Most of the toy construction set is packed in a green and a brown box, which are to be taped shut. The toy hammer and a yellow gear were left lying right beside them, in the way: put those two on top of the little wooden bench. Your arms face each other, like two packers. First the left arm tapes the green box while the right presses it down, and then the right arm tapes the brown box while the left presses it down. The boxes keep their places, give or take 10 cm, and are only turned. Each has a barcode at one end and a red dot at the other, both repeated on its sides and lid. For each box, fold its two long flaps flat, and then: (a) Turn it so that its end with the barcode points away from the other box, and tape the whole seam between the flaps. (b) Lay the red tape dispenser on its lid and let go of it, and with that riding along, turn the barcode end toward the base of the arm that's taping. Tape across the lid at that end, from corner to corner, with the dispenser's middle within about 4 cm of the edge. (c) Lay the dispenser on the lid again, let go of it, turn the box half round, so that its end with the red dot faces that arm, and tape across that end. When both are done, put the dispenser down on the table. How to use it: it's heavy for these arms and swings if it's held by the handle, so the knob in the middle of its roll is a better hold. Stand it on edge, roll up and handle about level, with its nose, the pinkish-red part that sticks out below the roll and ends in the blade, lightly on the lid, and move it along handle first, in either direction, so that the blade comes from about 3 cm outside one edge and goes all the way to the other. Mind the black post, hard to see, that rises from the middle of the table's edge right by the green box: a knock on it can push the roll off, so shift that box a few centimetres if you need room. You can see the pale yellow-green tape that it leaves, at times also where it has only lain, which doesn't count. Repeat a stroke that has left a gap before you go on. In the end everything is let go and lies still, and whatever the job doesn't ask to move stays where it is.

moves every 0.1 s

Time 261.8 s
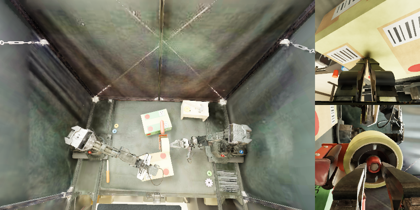C564 R519738291402493481509401487023 L493762255548585480537500593000

R499503507 L498505502
R500503505 L497506502
R500503506 L497506502
R500503506 L498505502
R500503506 L498505502
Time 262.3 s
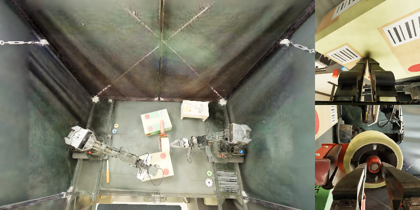C564 R519738291402493481509401487023 L493762255548585480537500593000

R500502505 L498505502
R500502504 L498505502
R500501502 L498505502
L497506502
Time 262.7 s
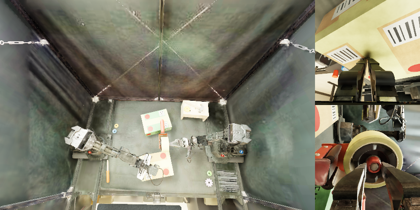C564 R519739293402494483508401488023 L493762255548585480537500593000

L498505502
L498505502
L498505502
R501486499 L498504502
R501472499 L498503502
R509462494501502497490 L497502502
R515460489502504495490 L498500502
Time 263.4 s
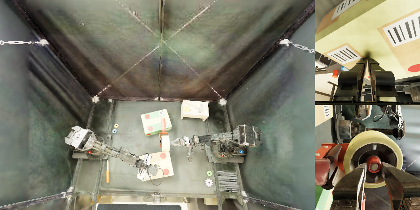C564 R521731293401497486505401488023 L493762255548585481537500593000

R516468486502504494490 L497499503
R524487479499501490490 L498498502
R530502477496501486490 L499496502
R527506481496500487490 L499496501
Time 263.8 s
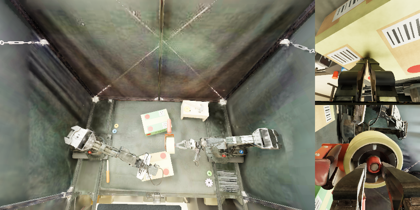C564 R529725287401509489493401489023 L492762256547586481537500593000

R528512479495499485490 L499493501
R530516479494498482490 L500491501
R522514484496498486490 L501492500
R519516485496498485490 L502490499
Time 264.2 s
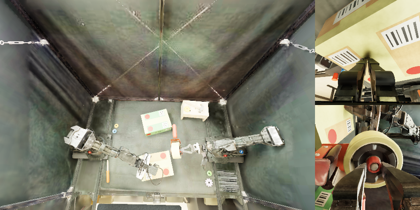C564 R538729281404525486475403495023 L491763256545587482537500593000

R518520487496499482490 L502488499
R516524487496499479490 L501485499499500498514
R512522486496499479490 L501483500499500498507
R506519491497501479490 L500481500499500498508
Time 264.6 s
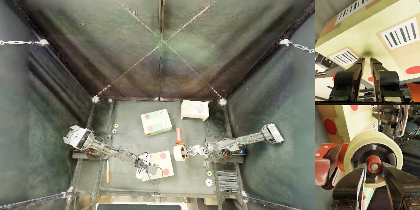C564 R544739278413547485452412500023 L490761257544588482537500593008

R503518493498502479490 L499481501
R501519495498502479490 L498480500499500497509
R500518495497501479490 L497481501499500497507
R499518496495500479490 L495483501499500498510
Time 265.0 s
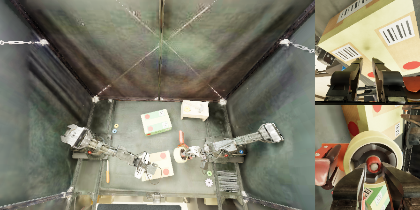C564 R545745277426565485434425504023 L489758257545587482537500593015

R498517498493500479490 L494486502499500498507
R498516499490499479490 L493487502499500498510
R498515498488498480490 L493487502499500498507
R498515497489500480490 L493488503499500498510
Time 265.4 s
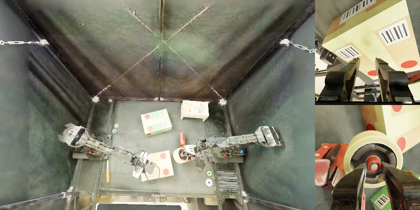C564 R545753277446581477416447510023 L486755259546587481537500593028

R499515497490502480490 L492488503499500499507
R500516496494502479490 L492489502500500499510
R500516497496503478490 L492489503500500499507
R500516499500504478490 L492490503500500499510
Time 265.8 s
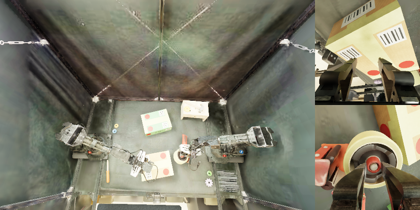C564 R545758277466590473406470517023 L483753260545587482537500593039

R501516499502504478490 L492490502499500498507
R502516499504504478490 L491491502499500498509
R503515497505503478490 L491491502500500499506
R502515497507501483490 L492491501500500499506
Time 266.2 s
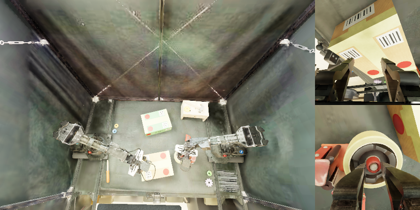C564 R545764278487597479403493525023 L480752261546587482537500593049

R502516498508500487490 L492492502
R502515498507498492490 L492491501
R502514498505498496490 L491492502
R502509498502498498490 L491492502
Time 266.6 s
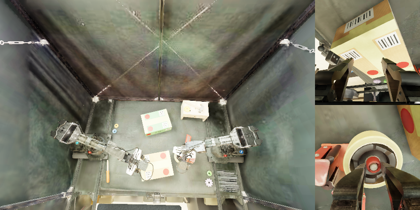C564 R545769277494599486403498525023 L477750262546587482537500593051

R503506498 L491492502
R505504498501498497519 L491492502
R506503498501498497519 L492492501
R506503498500498497516 L495493500
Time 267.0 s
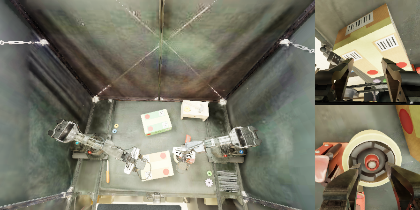C564 R544769277494599486403498525039 L474749263546587482537500593051

R506503498500498497500 L494494500
R505503499 L493494501
R503502499 L494495500
R502501499 L495494500
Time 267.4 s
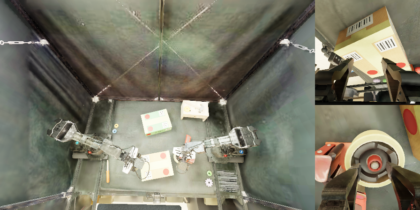C564 R545770277496599486403500524041 L472748264546587482537500593051

L495495500
L497495499
L498496499
L500497498
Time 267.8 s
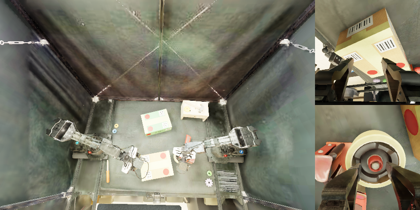C564 R546770277497599486403500524041 L471747265546587482537500593051

L500497498
L500497498
L500497498
L500497498
L501498498
L500499498
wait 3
R500494500
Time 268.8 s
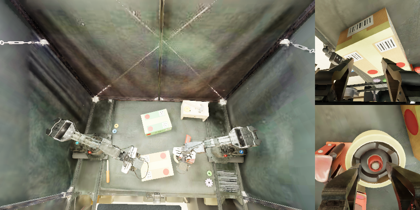C564 R546770277497599486403500524041 L471747264546587482537500593051

R500488500
R499475500
R497464500
R497454500500501502509
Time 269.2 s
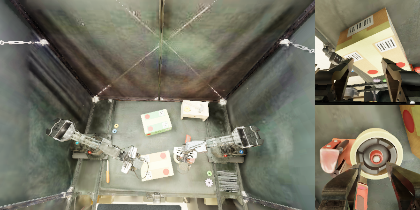C564 R546764277498599486403502523041 L471747264546587482537500593051

R497448500500501502509
R497453500500500502510
R497460500500500502506
R497475500
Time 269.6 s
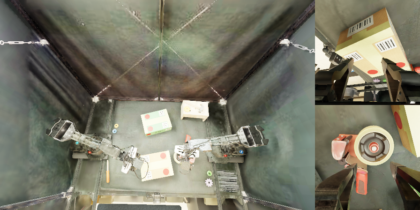C564 R546750277498599487403501523053 L471747264546587482537500593051

R497486500
R498493500
R498495500
R498496500
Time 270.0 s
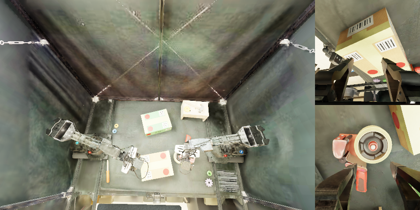C564 R546747277497599487403500523054 L471747264546587482537500593051

R498498500
hold
hold
hold
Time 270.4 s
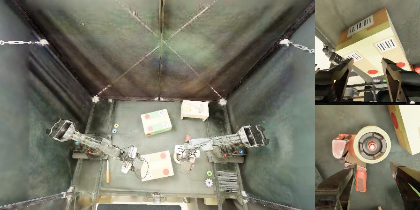C564 R546747277496599486403500523054 L471747264546587482537500593051

hold
hold
hold
hold
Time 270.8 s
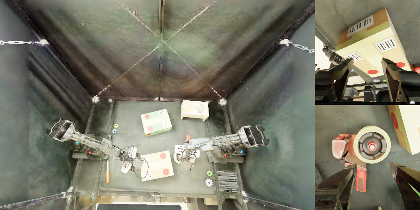C564 R546747277496599486403500524054 L471747264546587482537500593051

hold
hold
hold
hold
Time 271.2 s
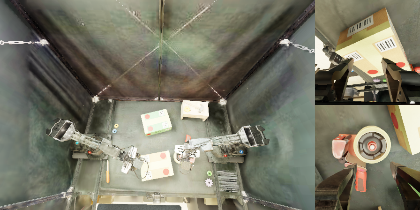C564 R546747277496599486403500524054 L471747264546587482537500593051

hold
hold
hold
hold
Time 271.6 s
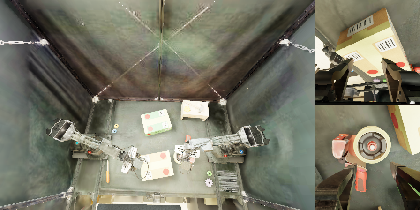C564 R546747277496599486403500524054 L471747264546587482537500593051

done
